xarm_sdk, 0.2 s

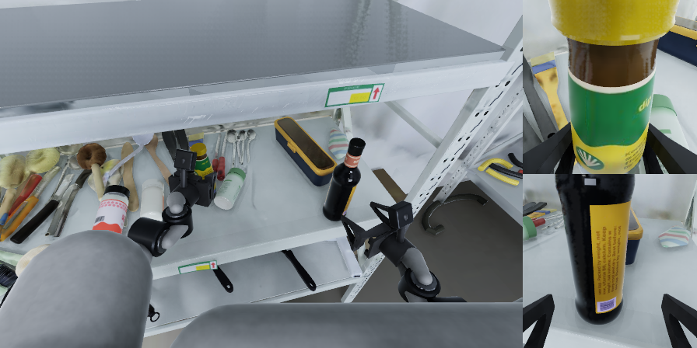R 427 -178 71, 89 44 -11, 44 -90 2, 87. L 544 207 86, 93 -26 -26, -27 -96 0, 49. Base. Camera 65 59 581, 70 0 -72, 0 -100 0
right.set_servo_cartesian([427.0, -177.9, 70.9, 170.6, -83.5, 35.4])
right.set_gripper_position(822)
left.set_servo_cartesian([544.0, 207.4, 86.4, 179.3, -74.9, -15.0])
left.set_gripper_position(465)
base.move(0.0, 0.0, 0.0)

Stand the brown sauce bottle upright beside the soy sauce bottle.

right.set_servo_cartesian([424.5, -178.6, 65.5, 174.5, -82.8, 31.3])
right.set_gripper_position(830)
left.set_servo_cartesian([543.5, 207.0, 86.4, 179.8, -75.0, -15.4])
left.set_gripper_position(326)
